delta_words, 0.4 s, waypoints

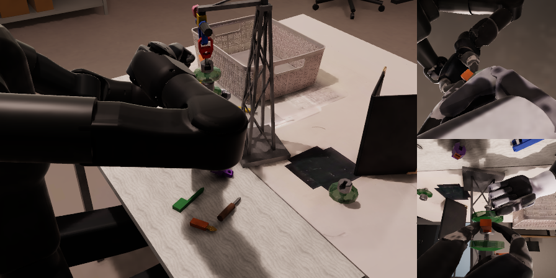R -40 484 873, 65 70 30, -44 3 90, 15, tips 6 98 169, 9 138 178, -12 101 122, -23 102 121, -37 101 123. L -9 508 891, -15 -72 -68, 98 0 -21, 61, tips 29 96 164, 30 176 168, 30 111 106, 50 114 101, 65 118 97. Camera 683, -1 58 82, 100 1 0

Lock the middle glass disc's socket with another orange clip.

R right 20 up 4 near 4 cw 2 tipright 1 close 15t500499500i500501500m500500500 L left 9 near 11 tipaway 1 cw 3 tipright 1 close 16t500499500i500499500
